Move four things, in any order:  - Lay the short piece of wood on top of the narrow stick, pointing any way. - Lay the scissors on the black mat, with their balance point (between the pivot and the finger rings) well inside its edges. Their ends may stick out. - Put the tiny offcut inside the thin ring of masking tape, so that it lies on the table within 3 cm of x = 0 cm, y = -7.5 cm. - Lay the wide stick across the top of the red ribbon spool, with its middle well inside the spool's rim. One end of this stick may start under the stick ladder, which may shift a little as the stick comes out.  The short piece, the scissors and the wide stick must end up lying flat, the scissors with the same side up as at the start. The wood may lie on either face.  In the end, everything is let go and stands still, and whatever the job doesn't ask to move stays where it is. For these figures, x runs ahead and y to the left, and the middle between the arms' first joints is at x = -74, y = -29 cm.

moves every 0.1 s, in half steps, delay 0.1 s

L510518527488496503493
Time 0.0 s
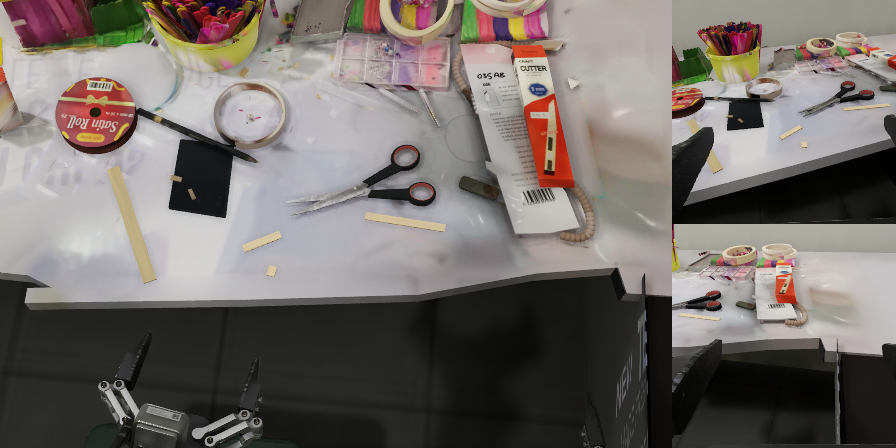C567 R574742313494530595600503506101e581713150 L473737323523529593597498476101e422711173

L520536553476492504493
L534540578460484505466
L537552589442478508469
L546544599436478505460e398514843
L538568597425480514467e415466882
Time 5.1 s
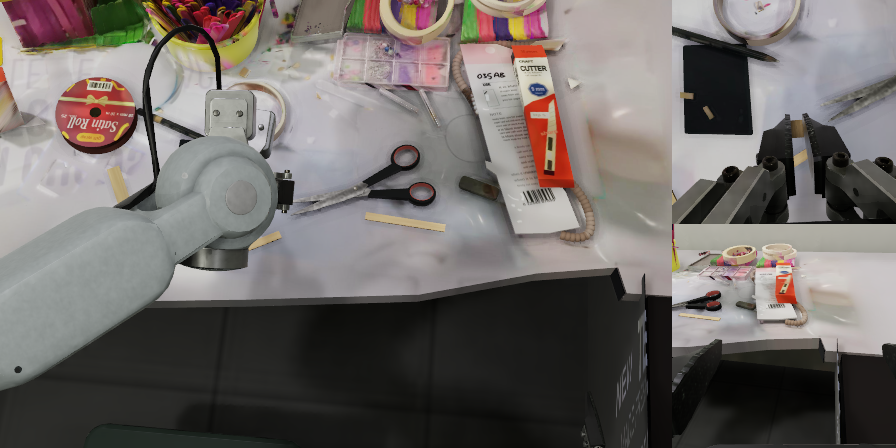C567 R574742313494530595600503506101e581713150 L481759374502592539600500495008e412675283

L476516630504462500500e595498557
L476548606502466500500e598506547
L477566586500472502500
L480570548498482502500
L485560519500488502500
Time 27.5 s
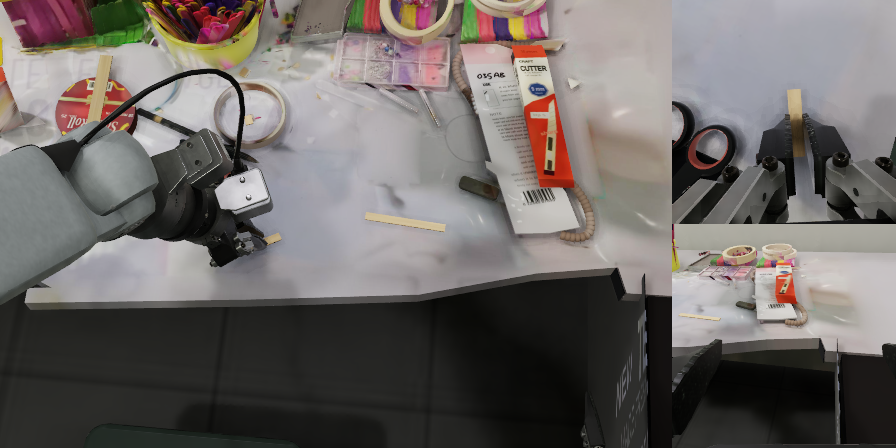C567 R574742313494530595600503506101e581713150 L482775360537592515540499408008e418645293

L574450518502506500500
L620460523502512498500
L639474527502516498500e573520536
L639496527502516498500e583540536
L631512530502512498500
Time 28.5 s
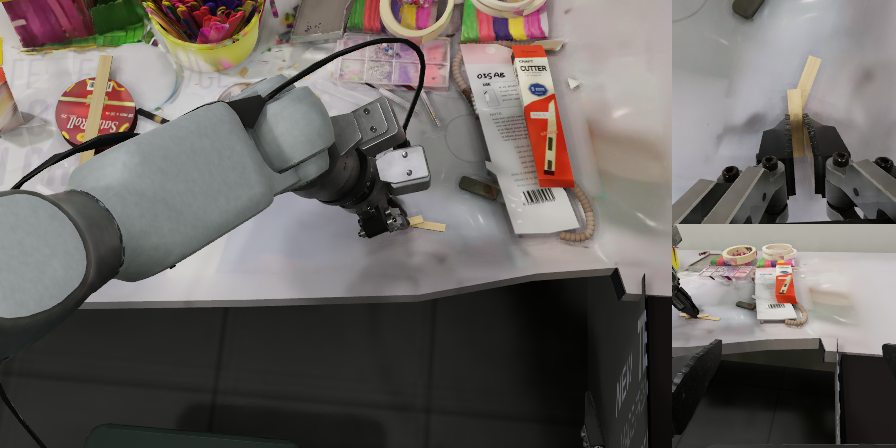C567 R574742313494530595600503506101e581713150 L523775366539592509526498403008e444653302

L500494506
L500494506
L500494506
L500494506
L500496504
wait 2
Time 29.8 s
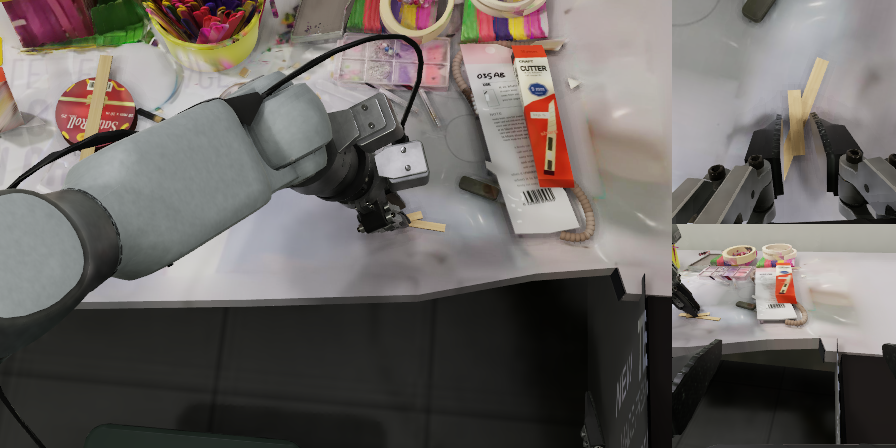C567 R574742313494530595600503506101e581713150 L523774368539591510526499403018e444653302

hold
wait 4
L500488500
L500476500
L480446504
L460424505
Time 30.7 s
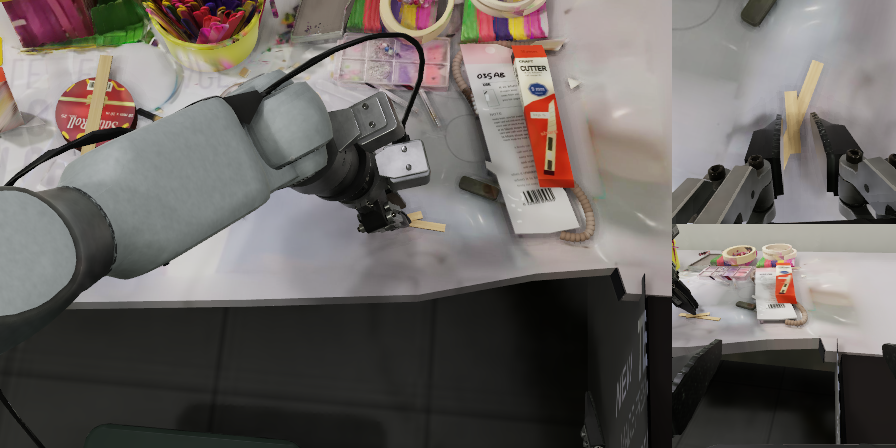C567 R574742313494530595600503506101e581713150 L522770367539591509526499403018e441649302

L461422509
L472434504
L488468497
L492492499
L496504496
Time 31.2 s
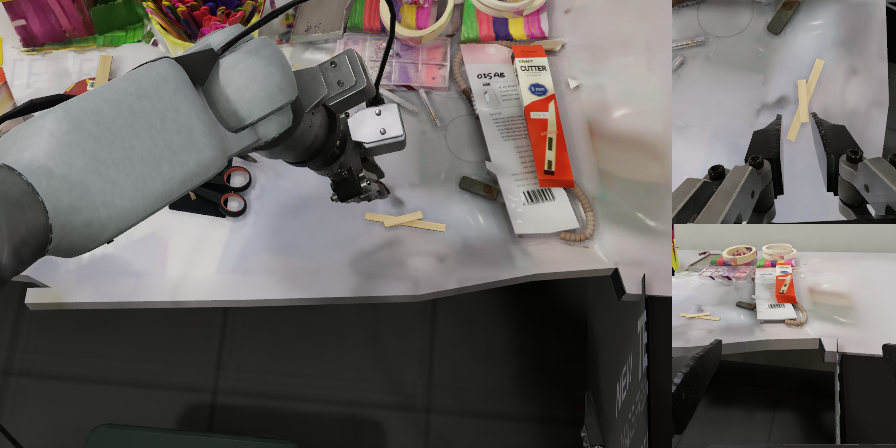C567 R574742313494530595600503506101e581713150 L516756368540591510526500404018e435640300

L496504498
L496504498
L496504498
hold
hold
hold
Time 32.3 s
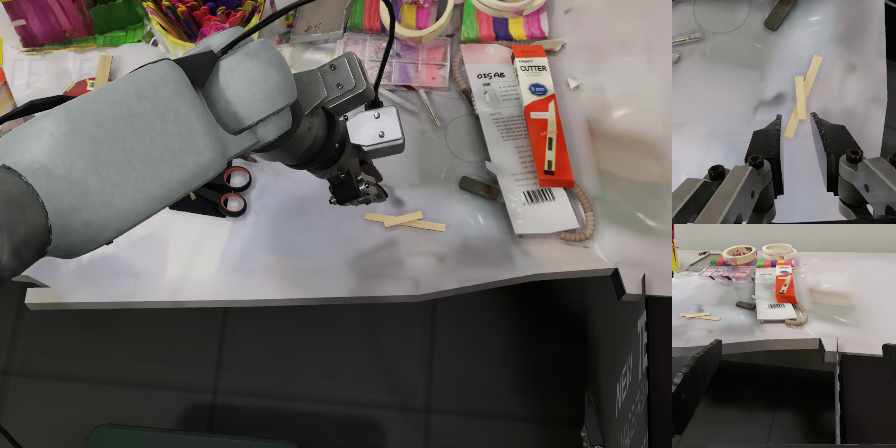C567 R574742313494530595600503506101e581713150 L515757368539591510526499403018e435640300

hold
hold
hold
hold
hold
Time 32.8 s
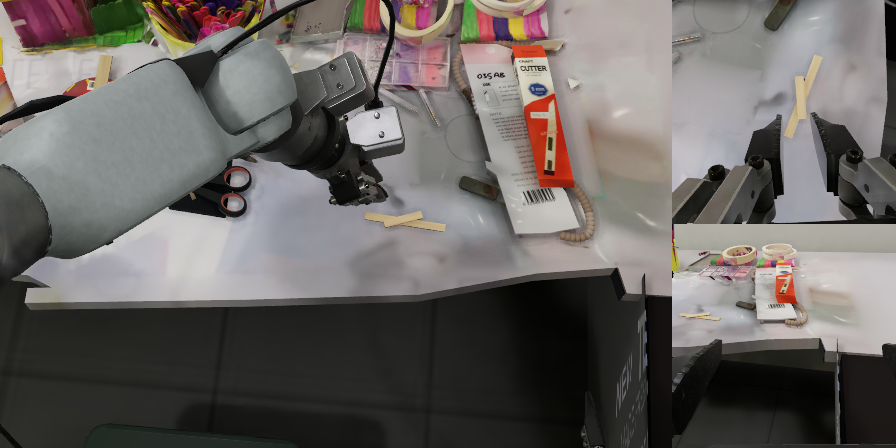C567 R574742313494530595600503506101e581713150 L515757368539591510526499403018e435640300

done
